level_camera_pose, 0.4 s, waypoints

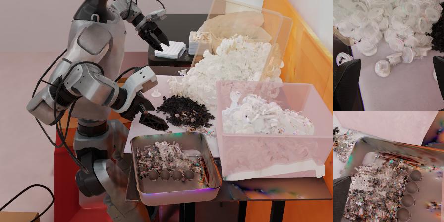R -21 526 935, 74 58 33, 36 6 -93, 82. L -11 566 1495, 70 65 -30, -37 -4 -93, 63. Camera 698, 0 48 88, 100 0 0
R495632484574558533536506407082 L497641624570565470463496407063

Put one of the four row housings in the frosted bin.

L499661627554582483472498404029
